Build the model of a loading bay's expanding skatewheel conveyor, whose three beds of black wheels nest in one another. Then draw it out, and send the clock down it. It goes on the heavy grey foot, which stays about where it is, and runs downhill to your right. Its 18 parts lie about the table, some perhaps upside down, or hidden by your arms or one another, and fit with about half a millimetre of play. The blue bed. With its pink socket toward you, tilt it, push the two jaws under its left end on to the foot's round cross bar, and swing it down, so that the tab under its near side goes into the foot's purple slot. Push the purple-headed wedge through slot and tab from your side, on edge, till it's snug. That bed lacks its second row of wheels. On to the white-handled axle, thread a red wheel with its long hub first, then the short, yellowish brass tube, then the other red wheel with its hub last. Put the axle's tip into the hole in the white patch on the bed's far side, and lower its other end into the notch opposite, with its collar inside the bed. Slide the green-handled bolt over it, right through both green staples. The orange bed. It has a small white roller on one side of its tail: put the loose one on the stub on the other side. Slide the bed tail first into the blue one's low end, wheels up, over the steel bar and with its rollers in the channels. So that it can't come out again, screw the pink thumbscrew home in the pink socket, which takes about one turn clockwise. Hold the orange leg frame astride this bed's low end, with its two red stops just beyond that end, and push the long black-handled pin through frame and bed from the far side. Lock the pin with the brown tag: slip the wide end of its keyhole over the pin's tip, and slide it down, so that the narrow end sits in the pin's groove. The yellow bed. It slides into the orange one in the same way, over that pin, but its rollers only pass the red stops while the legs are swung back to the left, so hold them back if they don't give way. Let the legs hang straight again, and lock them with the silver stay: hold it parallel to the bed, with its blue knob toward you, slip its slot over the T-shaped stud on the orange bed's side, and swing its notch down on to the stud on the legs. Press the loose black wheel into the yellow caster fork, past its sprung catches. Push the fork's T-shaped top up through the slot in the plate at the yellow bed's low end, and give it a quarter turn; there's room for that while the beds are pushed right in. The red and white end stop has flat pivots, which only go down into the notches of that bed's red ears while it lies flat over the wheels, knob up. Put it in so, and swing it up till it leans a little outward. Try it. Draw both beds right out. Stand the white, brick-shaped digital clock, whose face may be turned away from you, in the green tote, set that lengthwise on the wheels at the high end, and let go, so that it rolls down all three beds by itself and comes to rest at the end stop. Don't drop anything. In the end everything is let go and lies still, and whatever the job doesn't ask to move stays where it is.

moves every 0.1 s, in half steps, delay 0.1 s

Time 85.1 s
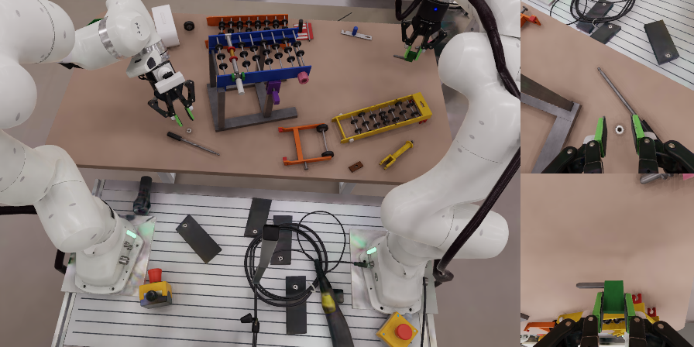C565 R615732455487590459597503476024e611640369 L449736397537576448419500442030e390615340

R403436445522432507490
R405434445520430507490
R407434445520430507490
R405436445520430507490
R405438447518430505490
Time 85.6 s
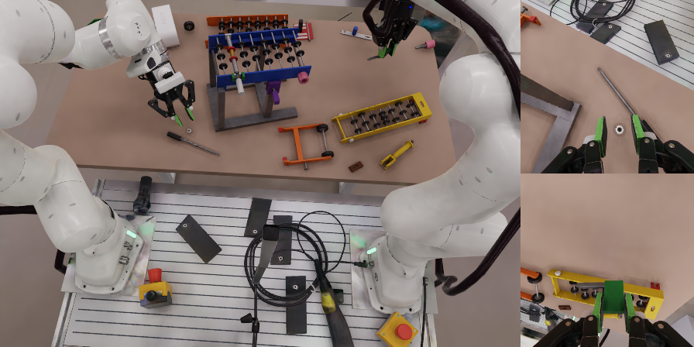C565 R588714442503597474590509543024e600622344 L449736397537576448419500442030e390615340

R403438447516430503490
R401440452516430503490
R403444451516430503490
R399448452514430501490
R397452454514428499490
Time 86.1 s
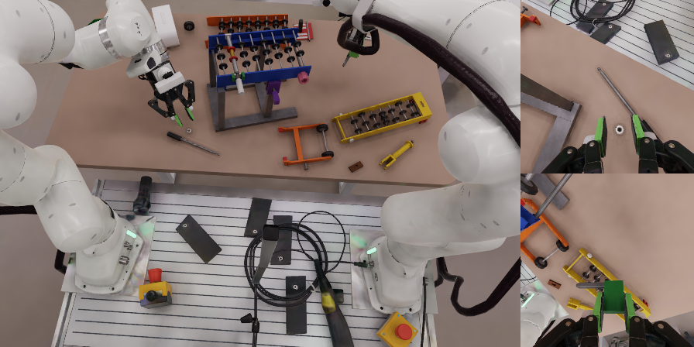C565 R558696428512599497535499594024e592617319 L449736397537576448419500442030e390615340

R397456458514428497490
R400460460514430497490
R398466462514430495490
R396470462516428495490
R396476462516428493490
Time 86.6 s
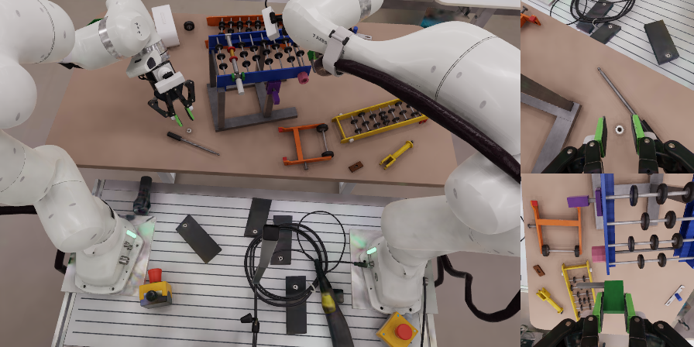C565 R529685417510598518467486593024e591616307 L449736397537576448419500442030e390615340

R396478462516430493490
R394482466516430491490
R390486468515430489490
R388492466515430489490
R386498468517430489490
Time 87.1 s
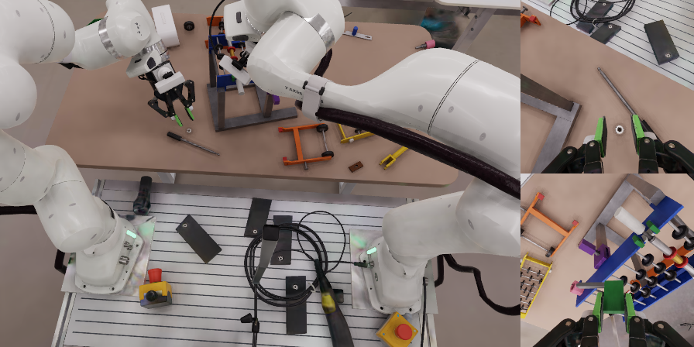C565 R500681407500594535414481548024e591617305 L449736397537576448419500442030e390615340

R390504468519430489490
R390510466519432487490
R404514473515444489490e486500539
R415516481515452489490
R444516495512466493490
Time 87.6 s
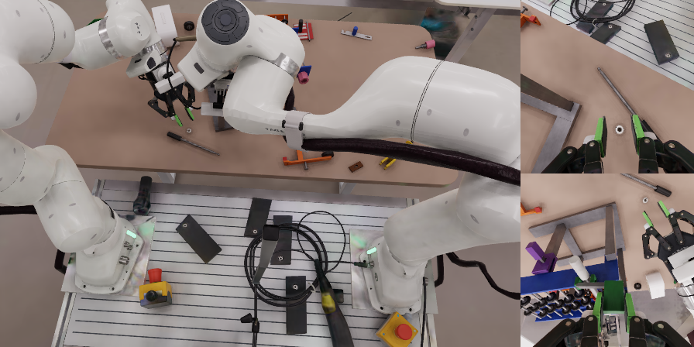C565 R475683399487588545401488494024e588617311 L449736397537576448419500442030e390615340

R466518504508478496490
R491516517504488498490
R497518520
R503514518
R503508512
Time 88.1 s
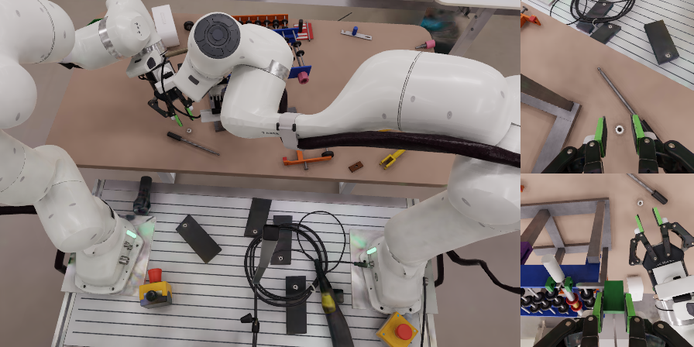C565 R469687401482587547403491479024e586617316 L449736397537576448419500442030e390615340

R500502504
hold
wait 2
R502502500
hold
R506502500
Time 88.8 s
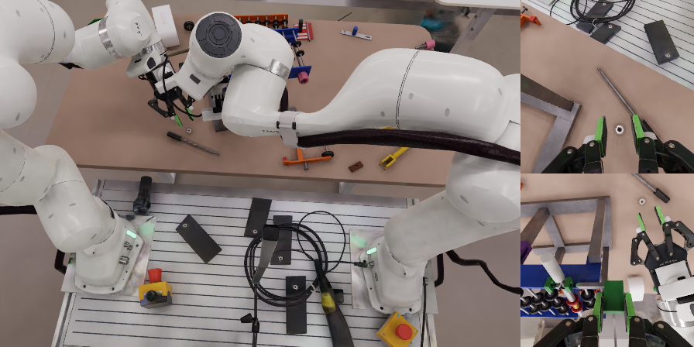C565 R469688402482586547403491479024e586617317 L449736397537576448419500442030e390615340

R508500500
R510500499
R510500499
R512500501
R512500501
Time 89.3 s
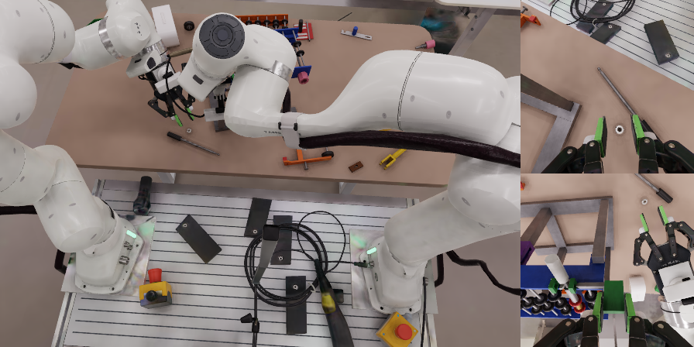C565 R471688403482586547403492479024e586617316 L449736397537576448419500442030e390615340

R514500499
R514502499
R516502501
R516500501
R514500501
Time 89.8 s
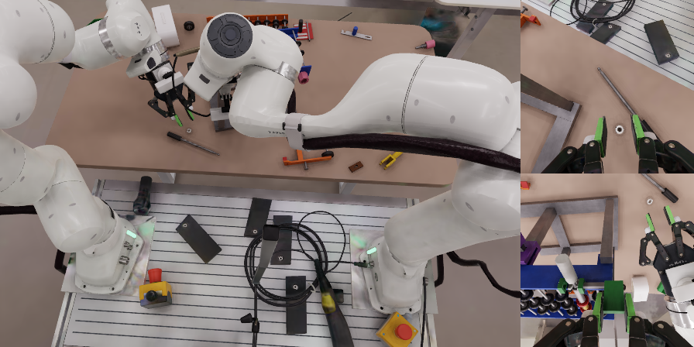C565 R474689403482586547403492479024e588617313 L449736397537576448419500442030e390615340

R514500501
R516502501
R514500499
R512500499
R512500499
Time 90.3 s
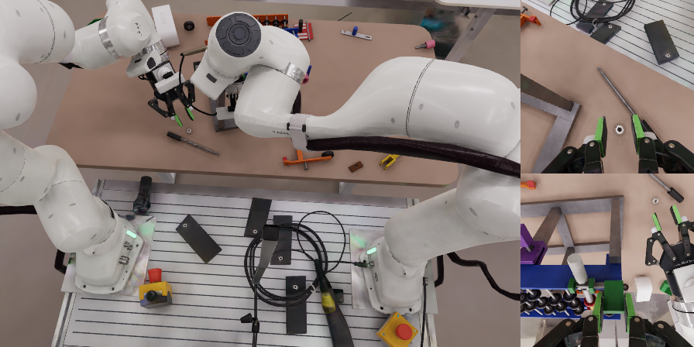C565 R477689404482586547403491479024e589616312 L449736397537576448419500442030e390615340

R508500500
R504500498
hold
hold
R502500498500500502514
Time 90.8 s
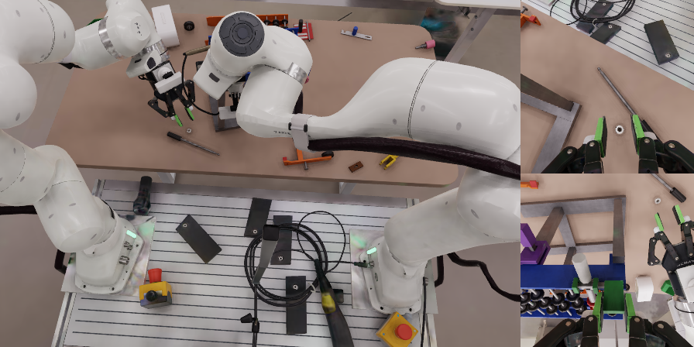C565 R478689404482586547403492479024e589616311 L449736397537576448419500442030e390615340

R502500498500500502507
R502500498500500502507
hold
hold
hold
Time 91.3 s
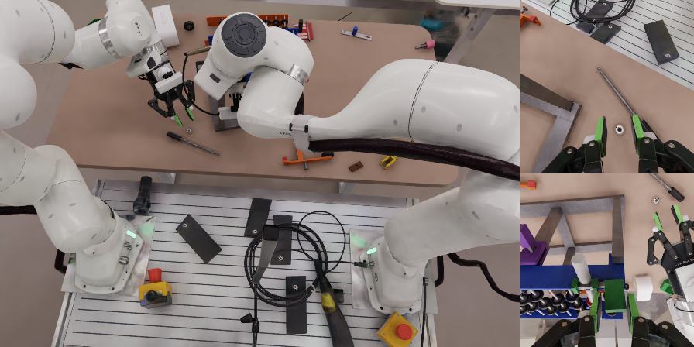C565 R478689404481586547403490479031e590616310 L449736397537576448419500442030e390615340

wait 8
R502500500
R506500502
R510502501
R514502503
R512502501
R508500502
hold
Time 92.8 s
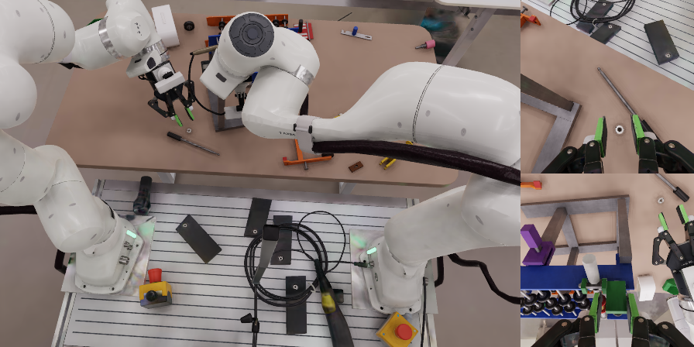C565 R481689405481586547403490479031e591616308 L449736397537576448419500442030e390615340

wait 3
R504494498
R506488494
R509472487
R513460485498504500500
R522456507488514505500
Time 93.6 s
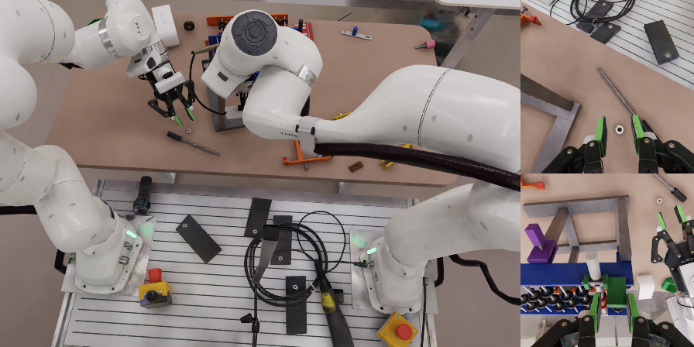C565 R482686403481586547403490479031e592616307 L449736397537576448419500442030e390615340

R528458530482522509500
R524476573475534515500
R521492595469544520500
R515512617467550520489
R509520620469552518489
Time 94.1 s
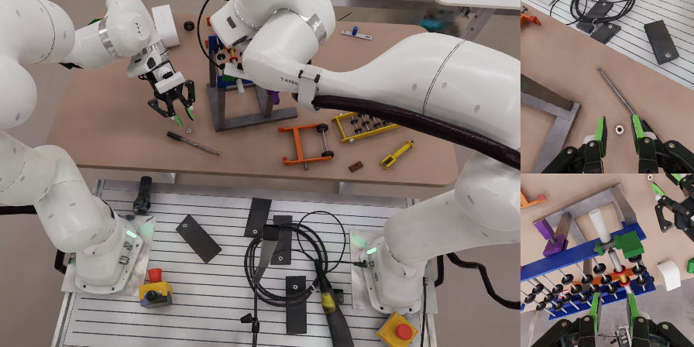C565 R490679419482592534404476514030e590617315 L449736397537576448419500442030e390615340

R503534616471556514492
R503538618471558514500
R507548614471562512500
R508556608473562510500
R508568598474562507500
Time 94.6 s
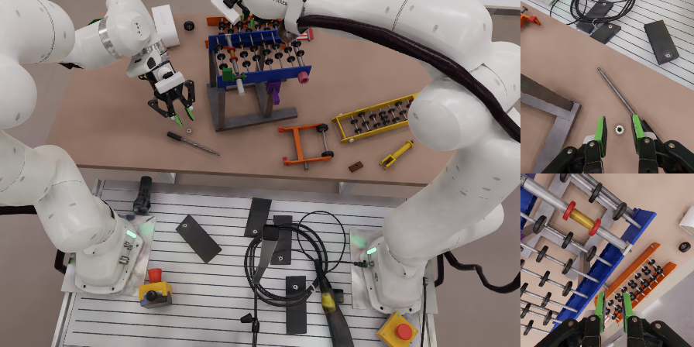C565 R493693452483597516436477573020e581627348 L449736397537576448419500442030e390615340

R507578594474562505500
R505590582476556503500
R502594574478552503500
R497590560482544503500
R497582550486536501500
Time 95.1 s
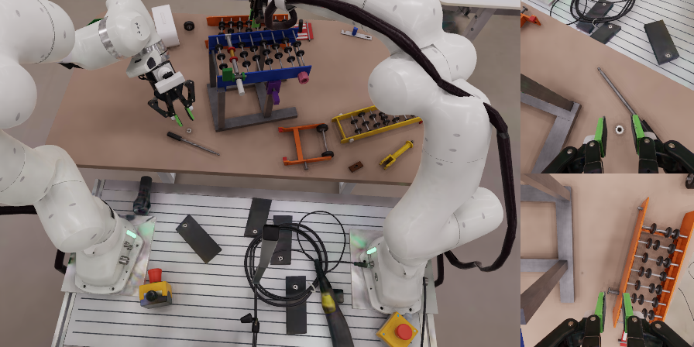C565 R496715470484599504478492597020e575643368 L449736397537576448419500442030e390615340

R494564536490528499500
R494550528492520500500
R495528518494512500500
R499518512496508500500
R496506504
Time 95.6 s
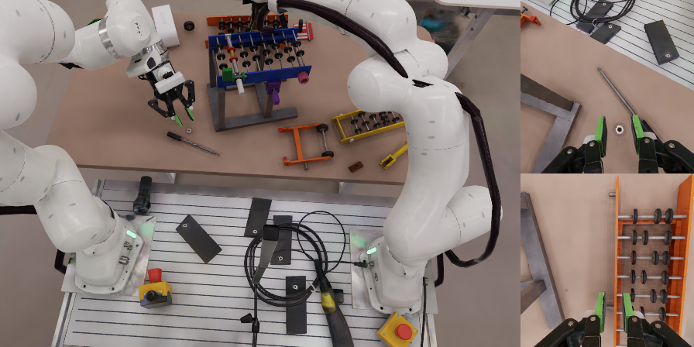C565 R495730478484599499498500600020e570656377 L449736397537576448419500442030e390615340

hold
hold
hold
hold
hold
hold
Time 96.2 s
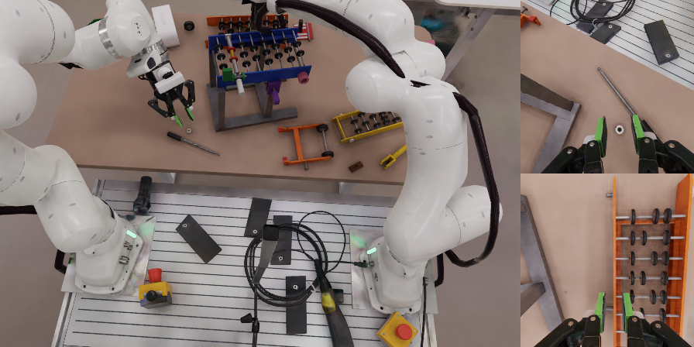C565 R495730478484599499499500600020e569657378 L449736397537576448419500442030e390615340

hold
hold
R500512500 L500512500
R500522500 L500524500
R500540502 L502544502
R500550502 L504554502
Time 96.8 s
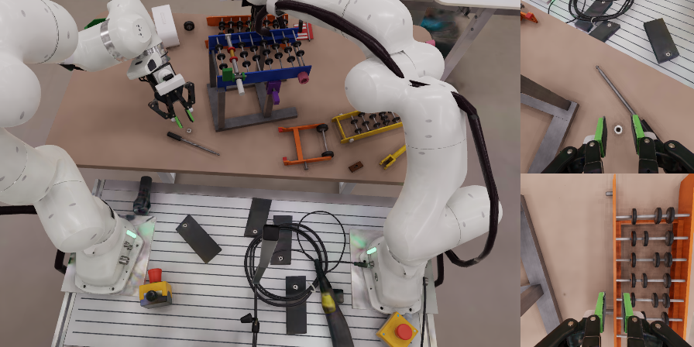C565 R494733478484599499499501600020e569658378 L448739396537576447419499442030e392616341

R500548502 L504550502
R500538502 L504538502
R502520502 L502524502
R504514502 L500518502
R502508502 L500510502
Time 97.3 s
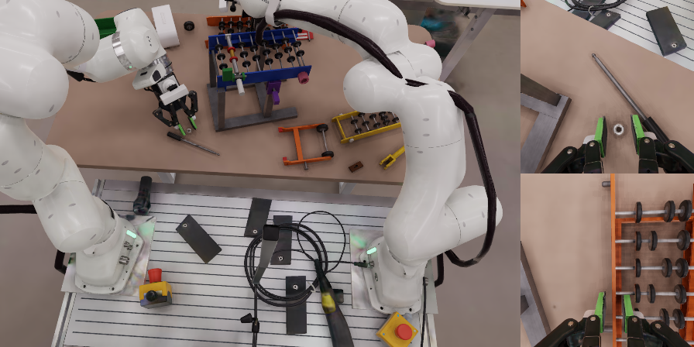C565 R494743478484599499499501600020e569660379 L449748397537576447419499442030e399617346

R502504502 L502504502
R502500500502498500480 L502500502500500500470
R502498500502498500480 L502500502500500500470
R502500500500498500483 L500502500500500500473
R504500500500500500492 L500502500500500500483
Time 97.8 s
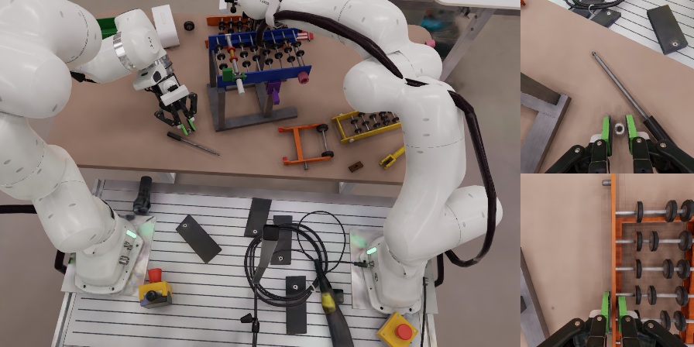C565 R494744478484599499499501600007e569660379 L449749397537576447419500442015e400617346

R502500502500500500495 L500502500500500500487
R502500500500500500495 L500502500500500500487
R502500500500500500495 L500502500500500500487
hold
R502492500 L500494500
R502484500 L500486500
R504462500 L502464496502500502490
R508446500 L503446490
R530432500 L514436467512502505490
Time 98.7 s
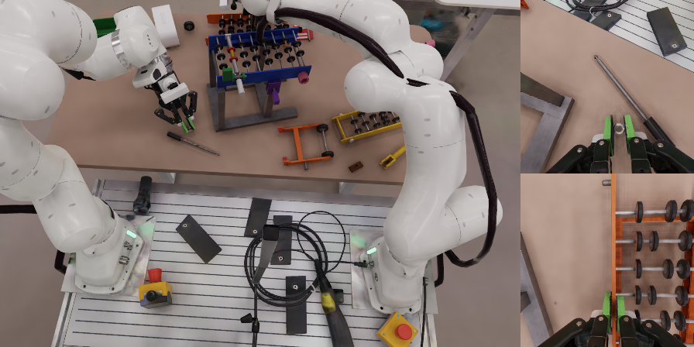C565 R495739478484599499499501600005e570658378 L450745397537577448419500442013e396617343

R550428499502502498495 L523436449520506507490
R582426495 L546434425535508512490
R597426488 L555436417541510516490
R615440483500502502495 L574442426547510521490
R621454479 L587446437547510521490
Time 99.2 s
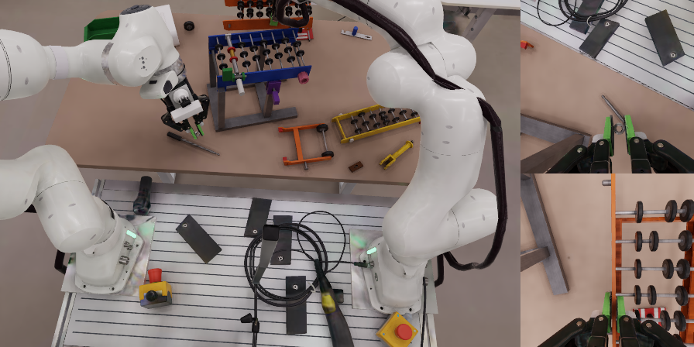C565 R517719478485599500501500600005e580643371 L463726379524593472413507451013e375616322

R622472469 L606456468545512523490
R620480465500498502495 L615462487543512524490
R622490459500496504495 L623474519541510524490
R622498455500494506495 L628478533541510522490
R619502441500492508495 L627482547541508522490
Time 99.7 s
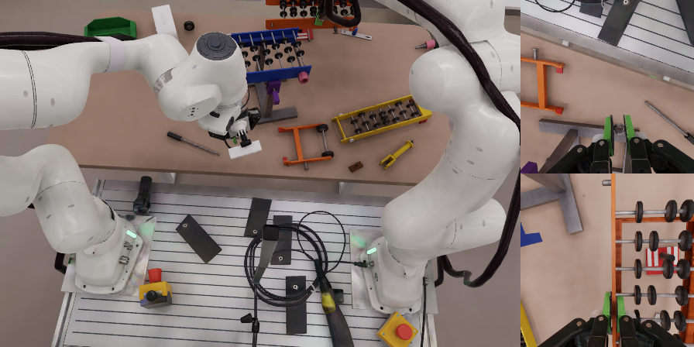C565 R547714470483599499499501600005e592630357 L490718375505600506407507464013e386615320

R612502433500490508495 L625482555541506522490
R598498420500488508495 L624478561543508522490
R587494411501486510495 L622474563543508520490
R560484398499486510495 L614470574545506521490
R546476393499486510495 L611466578545506521490
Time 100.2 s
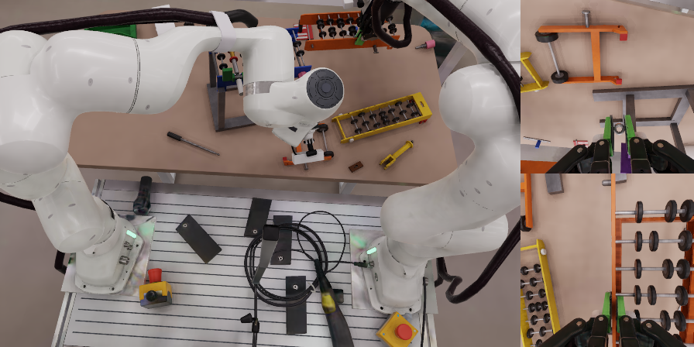C565 R573714450476597496488502599005e598620338 L523714389489590543403500475013e418619335

R519476411500486508495 L597468581541504520490
R508480425502490508495 L583468579537504518490
R501488456502494504495 L558472573529504514490
R500492472 L546480562523502511490
R499496490 L523488549514500505490
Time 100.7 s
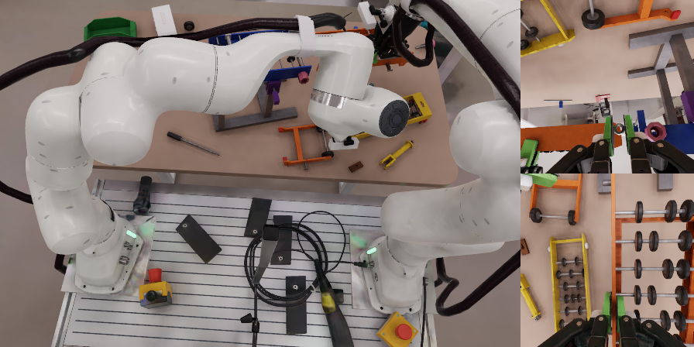C565 R577709431472596494479500598005e597616320 L545708409478568571403491479013e443633344

R500500496 L514494539510500503490
L503498524
L501500514
L498496508
L498494506
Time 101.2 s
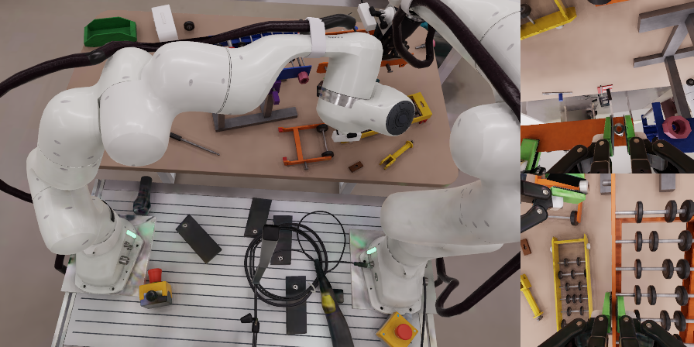C565 R577709431472596493479501598005e597616319 L547709415477564573403490479013e447637346

L500494504
L500494504
L500494504
L500494504
L500494504
L498494502
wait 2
